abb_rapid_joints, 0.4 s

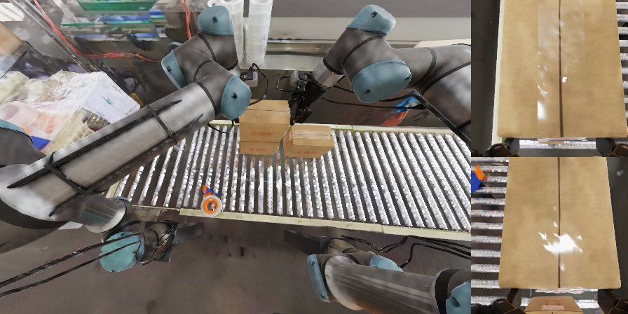R joints 97 -79 86 -98 -75 97, 544 -152 283, 0 26 -97, 100 1 0, 88. L joints 47 -73 77 -101 -96 -133, 543 62 281, -1 -15 -99, -100 0 1, 88. Camera 148 27 740, 39 6 -92, 8 -100 -4
T_ROB_R: MoveAbsJ [97.0,-79.4,85.8,-97.8,-75.0,97.2], vmax, fine, tool0;
T_ROB_R: g_MoveTo 87.6;
T_ROB_L: MoveAbsJ [47.1,-72.6,77.5,-100.8,-96.4,-133.4], vmax, fine, tool0;
T_ROB_L: g_MoveTo 87.5;

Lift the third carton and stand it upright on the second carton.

T_ROB_R: MoveAbsJ [96.8,-79.6,87.1,-99.2,-74.5,96.7], vmax, fine, tool0;
T_ROB_L: MoveAbsJ [46.9,-72.6,78.7,-102.9,-96.9,-133.4], vmax, fine, tool0;
T_ROB_L: g_MoveTo 87.6;
